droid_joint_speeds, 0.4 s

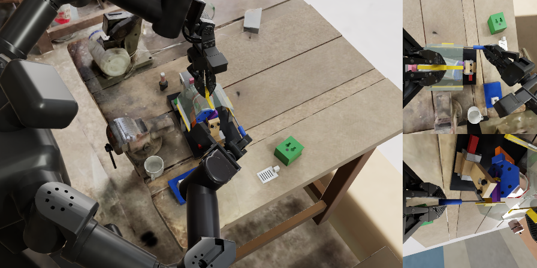R joints -67 -51 85 -113 -11 39 7, 584 -89 75, 72 40 -57, 66 -11 75, 15. L joints -118 23 -117 -83 49 39 -63, 529 74 181, -3 -17 -99, -99 13 0, 12. Camera 103 -640 1211, 27 47 -84, 87 -49 0

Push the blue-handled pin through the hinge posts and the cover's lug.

[0.00, 0.02, 0.00, 0.00, 0.00, 0.02, 0.00, 1.00, 0.00, 0.00, 0.00, 0.00, 0.00, 0.00, 0.00, 1.00]
